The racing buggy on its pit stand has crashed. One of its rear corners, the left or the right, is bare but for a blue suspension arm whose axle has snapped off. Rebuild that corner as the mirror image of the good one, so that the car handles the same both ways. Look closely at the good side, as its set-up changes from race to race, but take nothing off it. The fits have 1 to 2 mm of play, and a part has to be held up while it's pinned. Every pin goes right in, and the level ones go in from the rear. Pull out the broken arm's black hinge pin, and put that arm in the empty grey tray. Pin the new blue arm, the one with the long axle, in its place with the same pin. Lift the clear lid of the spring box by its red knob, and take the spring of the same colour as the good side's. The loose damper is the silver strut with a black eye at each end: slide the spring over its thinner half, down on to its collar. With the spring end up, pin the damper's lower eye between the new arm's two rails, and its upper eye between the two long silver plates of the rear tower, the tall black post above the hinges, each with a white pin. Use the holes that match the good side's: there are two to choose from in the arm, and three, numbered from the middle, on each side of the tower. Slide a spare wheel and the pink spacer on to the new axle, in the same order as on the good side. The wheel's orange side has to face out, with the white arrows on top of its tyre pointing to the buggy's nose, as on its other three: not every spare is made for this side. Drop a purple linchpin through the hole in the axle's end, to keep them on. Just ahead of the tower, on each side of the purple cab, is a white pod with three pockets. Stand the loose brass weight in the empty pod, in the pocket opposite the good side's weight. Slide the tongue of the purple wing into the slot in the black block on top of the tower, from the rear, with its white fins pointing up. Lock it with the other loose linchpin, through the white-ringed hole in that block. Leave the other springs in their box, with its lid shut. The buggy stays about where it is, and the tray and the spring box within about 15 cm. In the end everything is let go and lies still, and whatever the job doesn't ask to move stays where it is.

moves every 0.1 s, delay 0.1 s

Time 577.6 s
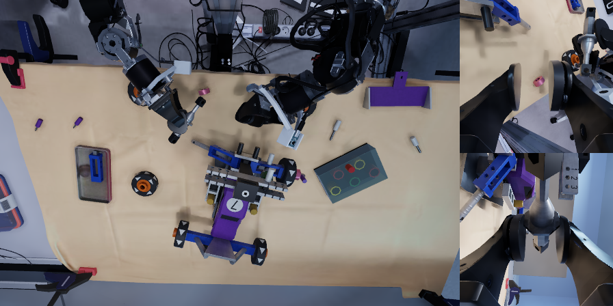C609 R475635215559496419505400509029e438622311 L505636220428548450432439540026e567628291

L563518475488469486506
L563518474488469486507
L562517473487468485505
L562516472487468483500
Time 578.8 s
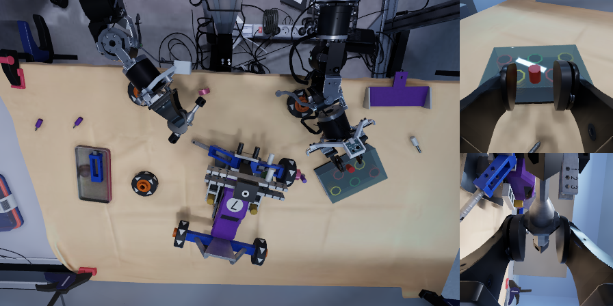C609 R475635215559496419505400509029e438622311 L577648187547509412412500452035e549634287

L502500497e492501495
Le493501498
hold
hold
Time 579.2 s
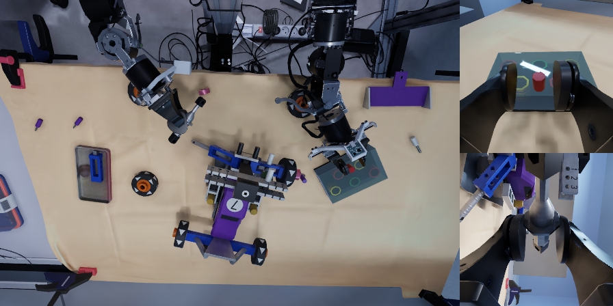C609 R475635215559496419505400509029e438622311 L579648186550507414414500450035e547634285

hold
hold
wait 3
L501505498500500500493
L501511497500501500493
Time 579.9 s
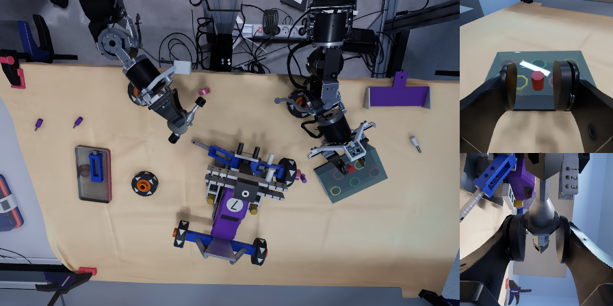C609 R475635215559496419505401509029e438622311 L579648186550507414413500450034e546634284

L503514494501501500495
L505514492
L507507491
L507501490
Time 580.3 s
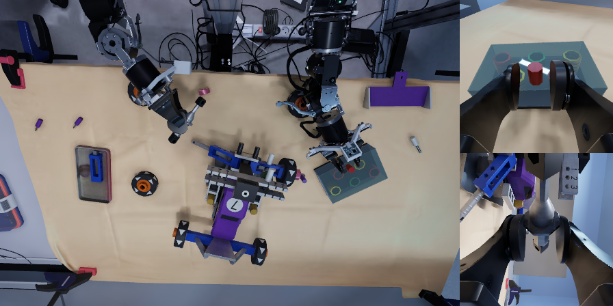C609 R475635215559496419505401509029e438622311 L579654184549508413413501451029e546634282

L505498493499500500472
L504497497499500500472
L502498500500500500485
L501498499499500500485
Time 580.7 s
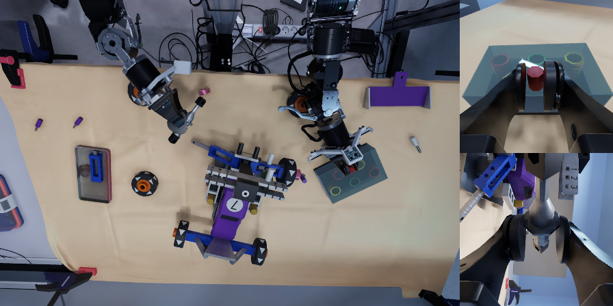C609 R475635215559496419505401509029e438622311 L581654182549508413413501451015e547634279

L501499500499500499485
hold
L501498499
L501498500
L502498500
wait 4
L501496498504500502490
L501494496507500504490
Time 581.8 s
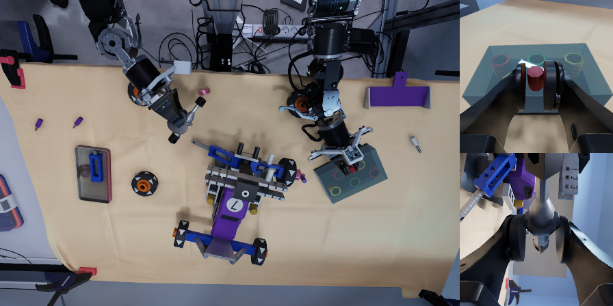C609 R475635215559496419505401509029e438622311 L581654182549508413413501451015e547634279

L504487490515500509490
L508481486521500513490
L511478481523500514490
L512478479523500514490e520488453
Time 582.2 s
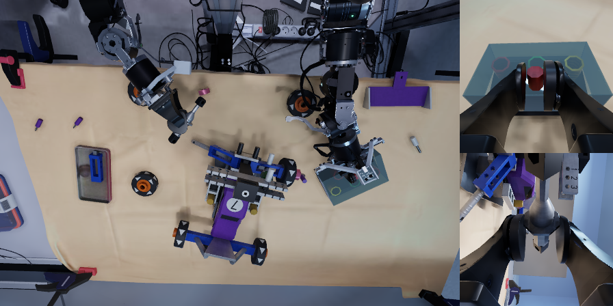C609 R475635215559496419505401509029e438622311 L583650178546536419413500451015e553632273

L513480477523500514490e517482445
L512482475523500515490
L514485474522500515490
L515488473523500514490
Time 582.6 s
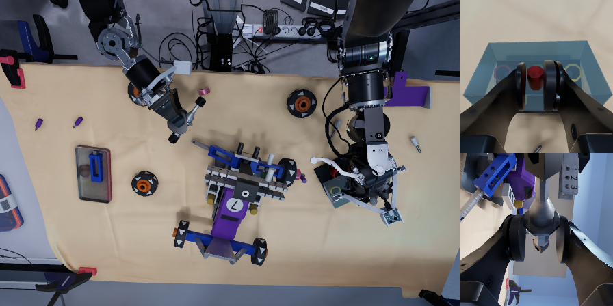C609 R475635215559496419505401509029e438622311 L587646171535570437413500451015e561624253

L514492475522499514490
L513492476520499513490
L509494482514499509490
L505494488508499506490
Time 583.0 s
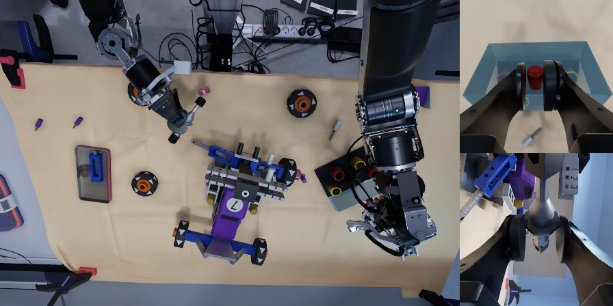C609 R475635215559496419505401509029e438622311 L591645163521590462413499451015e565608233

L501495493503500503490
L499497497
L498498499
L498498499
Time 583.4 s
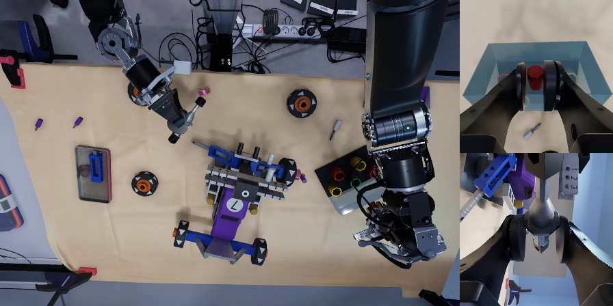C609 R475635215559496419505401509029e438622311 L593645162518593468413499450015e565601227

L498498499
L498499499
L498498499
L498498499
L499498498
L499498498
L499498499
hold
L500499498
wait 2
L503500496498500499508
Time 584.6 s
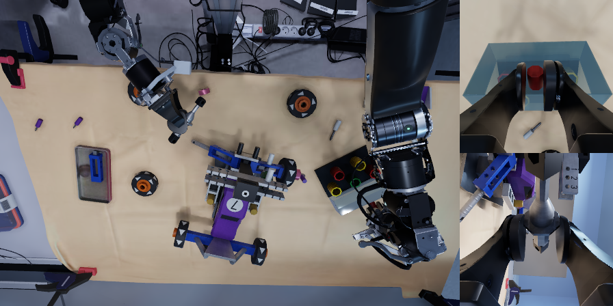C609 R475635215559496419505401509029e438622311 L592645162517593468413499451015e565600227

L505502491496500498500
L509503485493500496500
L511504484492500495500
L510505487494500495500
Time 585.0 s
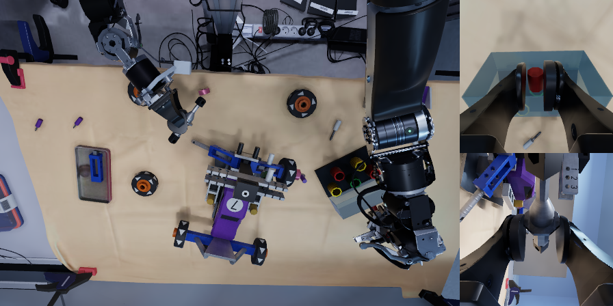C609 R475635215559496419505401509029e438622311 L595645158520590462413499451016e565599226

L508505491496500496500
L504505496498500498515
L502504499499500499515
L500507504502500500509
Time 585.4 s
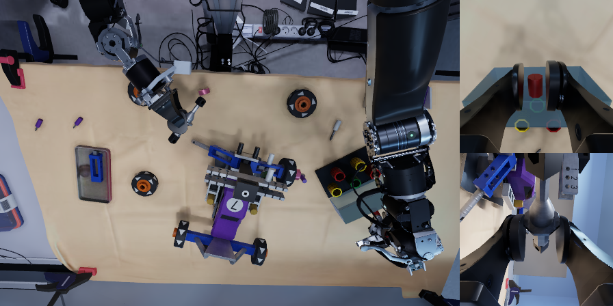C609 R475635215559496419505401509029e438622311 L597644153524586456413499451024e565597225

L500510506
L500510506
L500510506
L500509505
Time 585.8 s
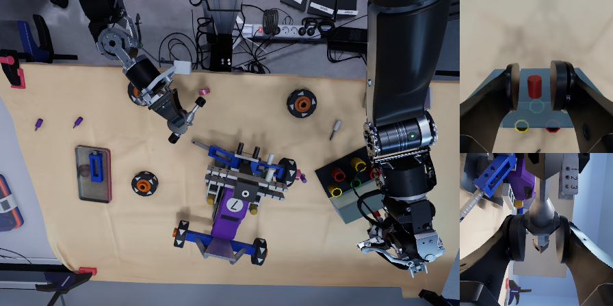C609 R475635215559496419505401509029e438622311 L597644153524586455413499451029e565597225

L500506503
L500504502
L500502501
hold
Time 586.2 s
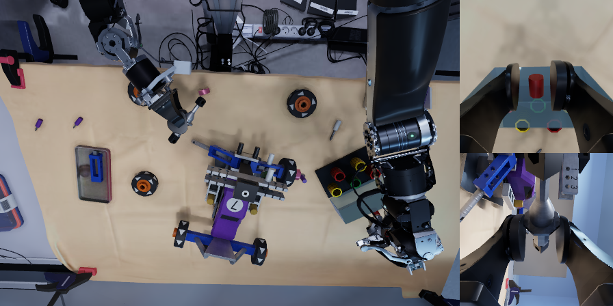C609 R475635215559496419505401509029e438622311 L597645154524587457413499451029e565597225

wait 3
L500491501
L500482501501499502500
L494478508500500502500
L489478515
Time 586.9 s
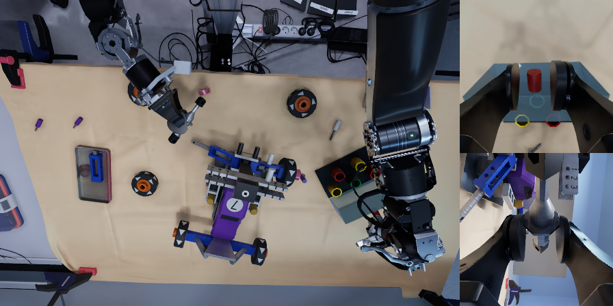C609 R475635215559496419505401509029e438622311 L596643155522588458413499451029e565599226

L480490528496501500512
L471508543498500500513
L475525545498499499512
L481533539498499498506
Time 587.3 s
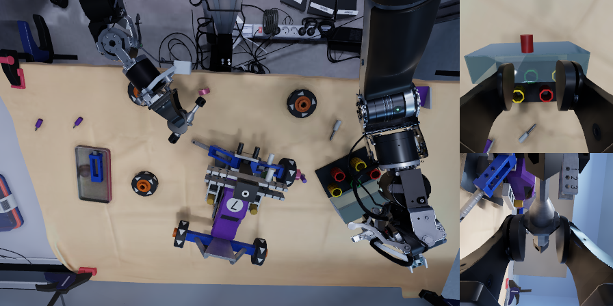C609 R475635215559496419505401509029e438622311 L589636163522586453412496452040e565609234

L492541525499500497500
L498545511
L503534502501500499500e499506510
L503521498e502500502
